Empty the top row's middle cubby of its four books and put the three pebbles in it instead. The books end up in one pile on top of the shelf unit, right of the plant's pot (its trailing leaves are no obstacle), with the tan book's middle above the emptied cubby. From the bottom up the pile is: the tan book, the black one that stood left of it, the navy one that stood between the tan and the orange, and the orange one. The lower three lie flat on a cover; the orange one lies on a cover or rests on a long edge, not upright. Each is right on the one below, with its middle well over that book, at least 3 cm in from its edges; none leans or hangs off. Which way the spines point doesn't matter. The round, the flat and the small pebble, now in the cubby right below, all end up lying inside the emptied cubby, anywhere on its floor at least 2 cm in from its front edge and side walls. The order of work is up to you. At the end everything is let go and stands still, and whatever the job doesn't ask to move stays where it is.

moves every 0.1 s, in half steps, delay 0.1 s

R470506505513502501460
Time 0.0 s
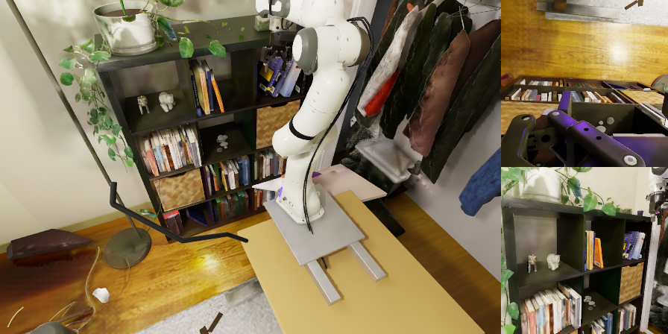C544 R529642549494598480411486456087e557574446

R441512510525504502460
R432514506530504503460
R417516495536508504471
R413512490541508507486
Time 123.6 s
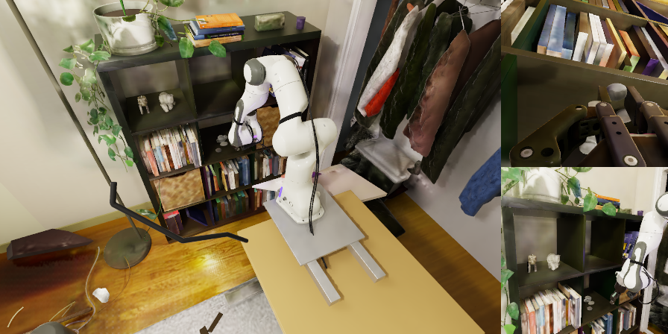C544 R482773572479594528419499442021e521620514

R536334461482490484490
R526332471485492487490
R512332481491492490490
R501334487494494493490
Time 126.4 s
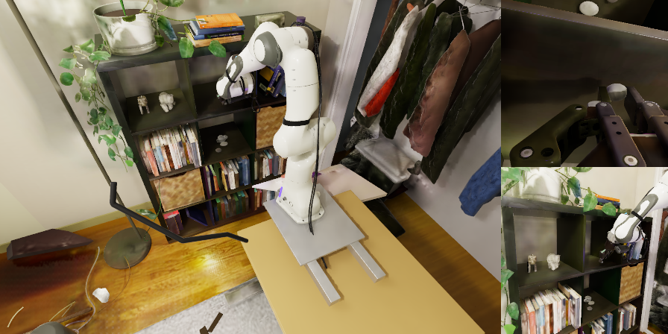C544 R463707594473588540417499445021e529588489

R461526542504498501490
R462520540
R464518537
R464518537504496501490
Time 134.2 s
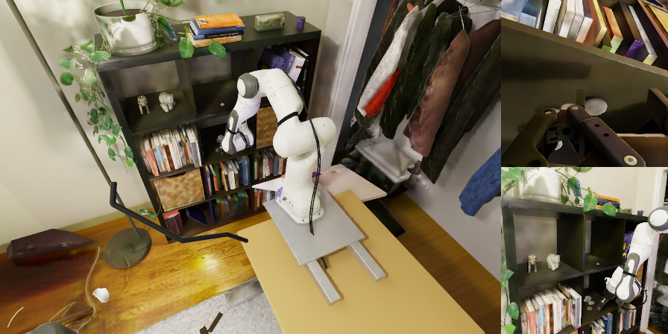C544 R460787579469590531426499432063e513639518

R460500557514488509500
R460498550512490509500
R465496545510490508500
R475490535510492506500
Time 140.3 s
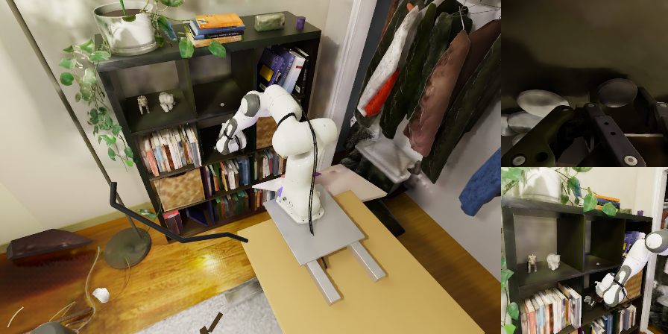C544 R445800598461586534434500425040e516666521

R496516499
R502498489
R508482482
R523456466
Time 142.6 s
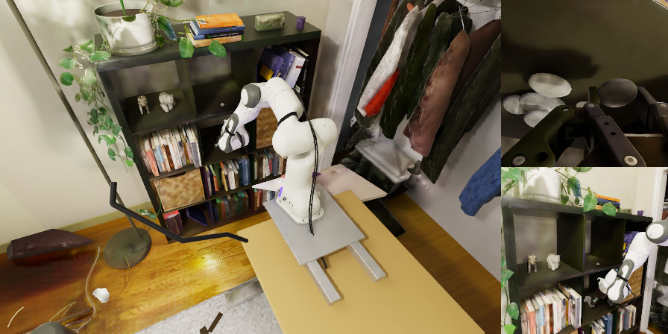C544 R448790594461585535434501425040e517654522

R504510489
R504510489
R504508489
R502508489
R502508489
R502508491
R502508491
R519498469495504497490
R539488446492508494490
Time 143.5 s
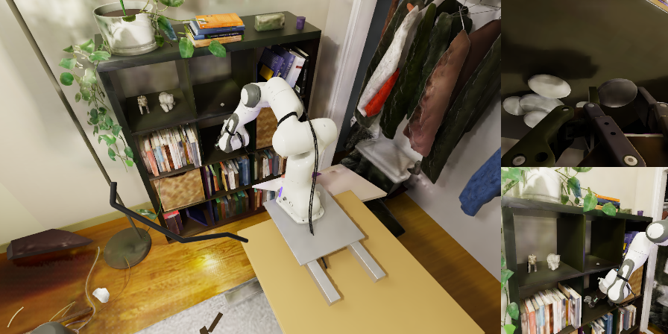C544 R449791594461585535433501425040e516652522

R554478426489512490490
R548478431489510490490
R548470425489510490490
R550464423487510489490
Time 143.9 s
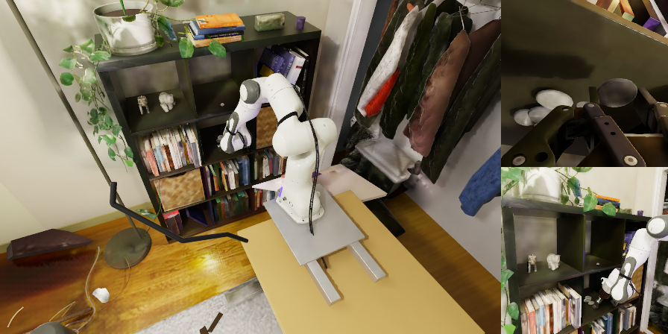C544 R456788586466588534430500429040e515645520

R556464417487512489490
R545470430489508490490
R556452423487510487490
R566432415484512485490
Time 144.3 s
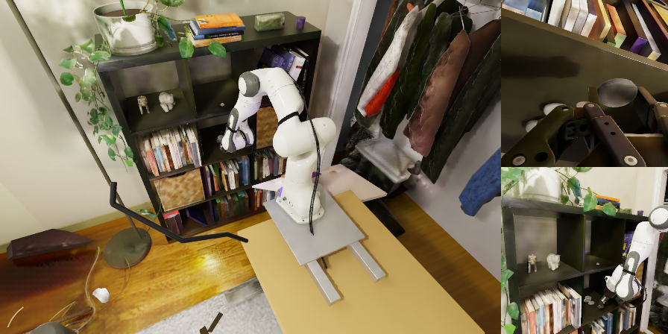C544 R463783578471591531426499433040e514633517

R574404415481512482490
R576380414479508480490
R569358428477506481490
R564346440477504483490
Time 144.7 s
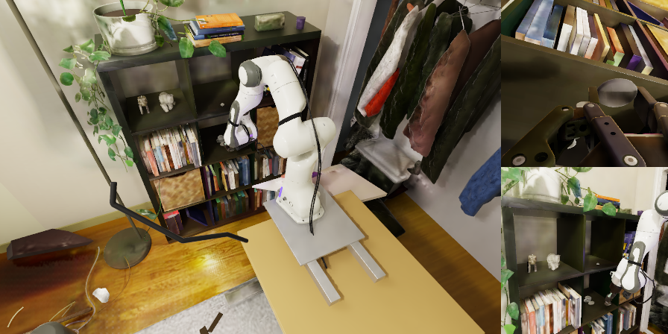C544 R472772570478594526423500437040e516619511

R550340449482502484490
R539338456485502487490
R520340462488502491490
R505342468490502494490
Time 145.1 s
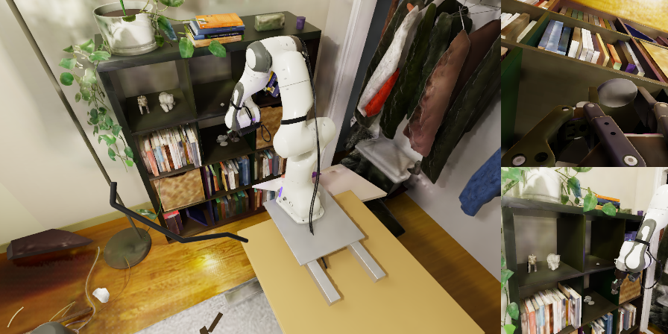C544 R480746564486597518421500438040e525596496

R488342474
R475344479498500500490
R463344482502500501490
R458346485
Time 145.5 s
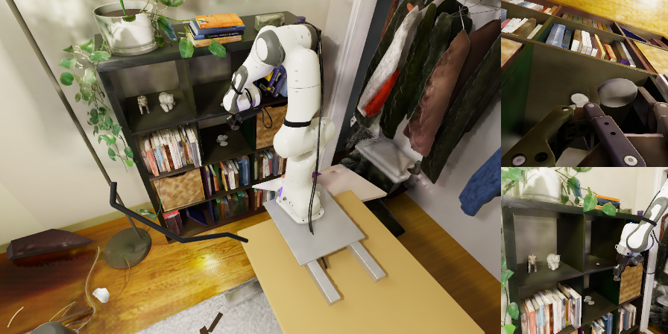C544 R479723563487598517420500439040e533583481

R448350496505500505490
R439354510508500506490
R430390535512500507490
R420426554512502509490
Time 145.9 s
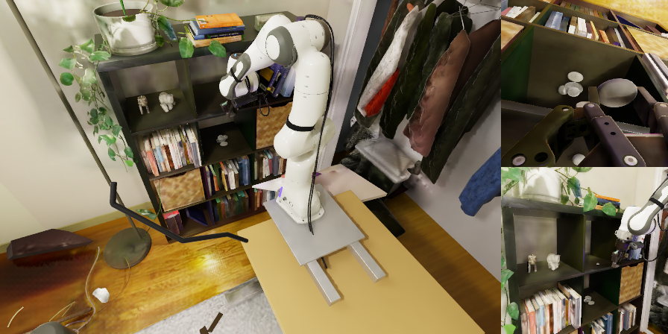C544 R473701563484596522420500441040e538578469

R414460570514502509490
R429486558510500506490
R426510569512498506490
R420526580514498507490
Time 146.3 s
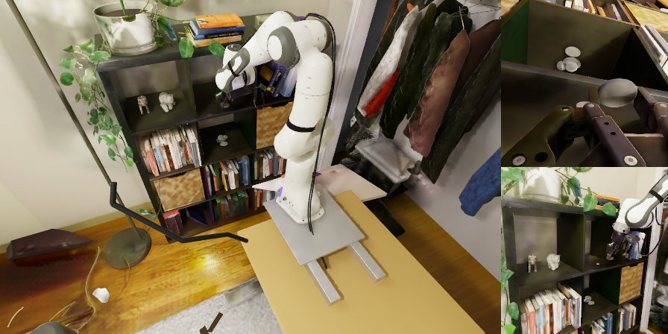C544 R466694568480594527418499442040e538578469

R411536593516500508490
R422536580512500506490
R419540583512500506490
R418538587514498507490
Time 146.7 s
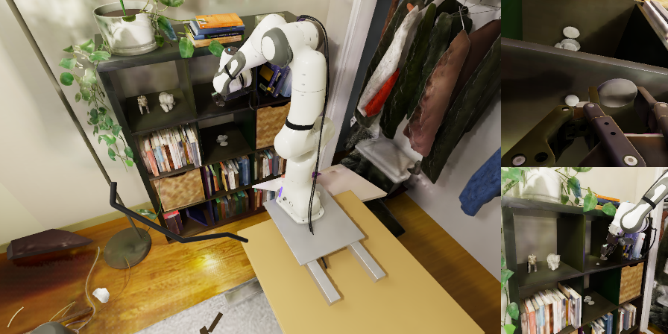C544 R459698576476591533417499444040e533581476

R415538592516500508490
R426534579514498505490
R434544571511498504490
R442546561511498502490
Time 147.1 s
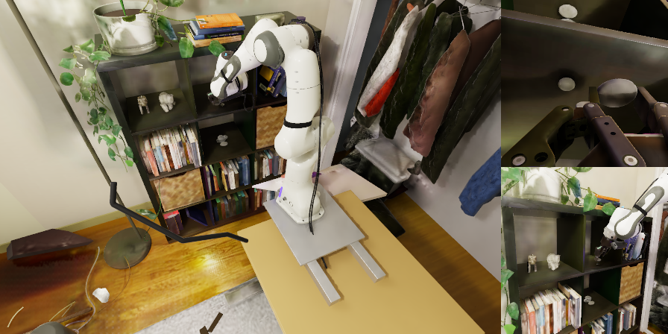C544 R452702585473588538417498445040e528586483

R447546556509498502490
R455548545508498500490
R462544538506496499490
R467540533506496499490
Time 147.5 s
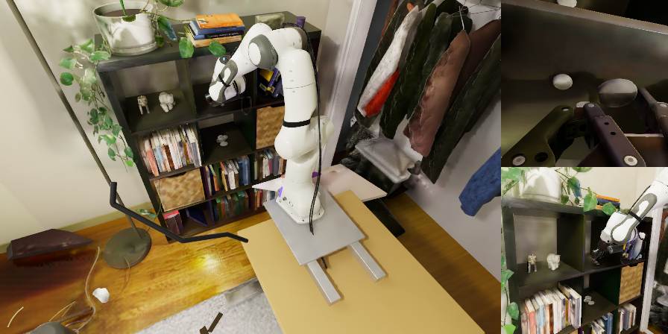C544 R449706589472587540416498445040e524589487

R470536528
R471528525
R473528523
R472530521
